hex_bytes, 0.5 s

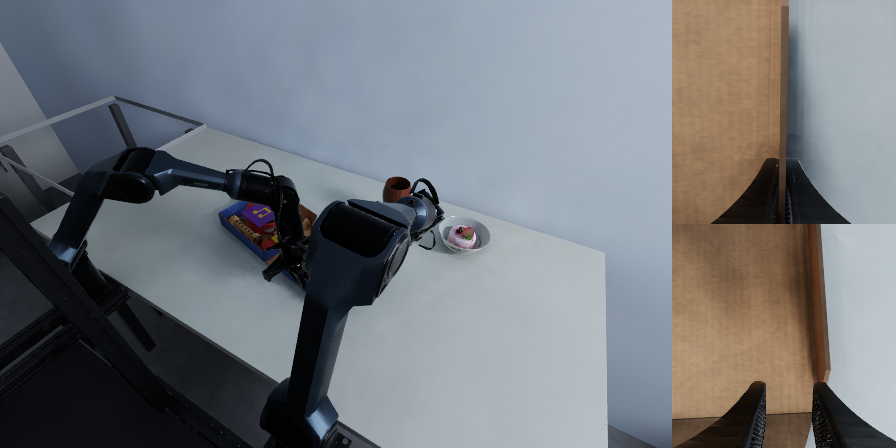R 92 587 528, -27 91 33, 74 -2 67, 23. L -78 620 486, 14 97 -21, -70 -5 -71, 3. Camera 657, 0 67 74, 100 0 0

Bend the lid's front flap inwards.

5C96C476983C81084FC1F80680A7D97F58517FEFFF
